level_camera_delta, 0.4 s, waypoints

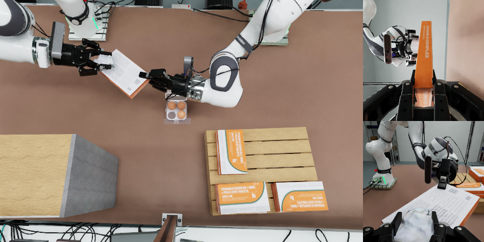R -261 681 457, 94 32 5, 5 1 -100, 50. L -137 705 404, -97 1 24, 1 100 0, 26. Camera 1040, 0 95 32, 100 0 0

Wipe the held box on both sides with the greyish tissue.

R532507460500502502461 L495495500501500502474
